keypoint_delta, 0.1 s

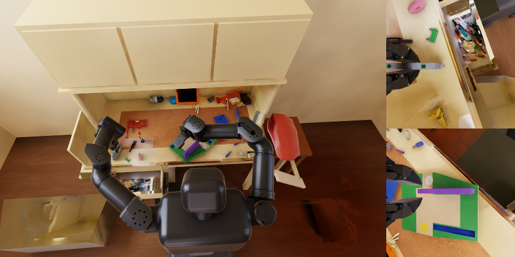R 2 1105 658, 18 96 20, -74 0 68, 25. L -514 1192 631, 1 100 1, -96 1 28, 12. Camera 1249, -1 83 55, 100 1 0

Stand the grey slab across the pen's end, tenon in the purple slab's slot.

R500500500497500503503500497 L499501500512499496488499503
